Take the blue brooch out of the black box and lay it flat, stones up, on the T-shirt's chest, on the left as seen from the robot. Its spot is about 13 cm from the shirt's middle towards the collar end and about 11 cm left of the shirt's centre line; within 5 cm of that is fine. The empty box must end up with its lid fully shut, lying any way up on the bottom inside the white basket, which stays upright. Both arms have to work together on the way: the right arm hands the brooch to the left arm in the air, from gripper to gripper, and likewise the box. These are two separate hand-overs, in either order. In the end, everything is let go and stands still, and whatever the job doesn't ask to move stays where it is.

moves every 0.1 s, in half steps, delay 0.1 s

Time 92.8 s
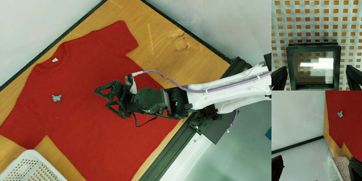C573 R472634284406528519523594473090 L427678190483597514562499579085

L509334491
L525340485
L537384482496500489500
L541416484497500488500
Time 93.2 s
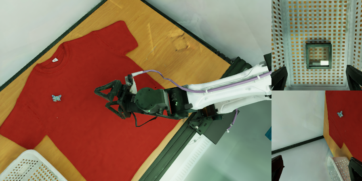C573 R472634284406528519523594473090 L424653190477596516561502579085

L537454486497500488500
L528472491498500490500
L518480495
L510480498
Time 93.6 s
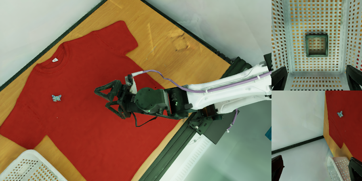C573 R472634284406528519523594473090 L428647189482597514561500579085

L504480500
L501478503
L499482502
L501488503
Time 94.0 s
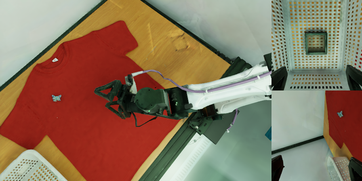C573 R472634284406528519523594473090 L428646188483598514561500579085

L502494501
hold
hold
hold
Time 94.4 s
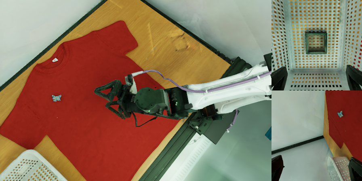C573 R472634284406528519523594473090 L429645188483597514561500579085

hold
hold
hold
hold
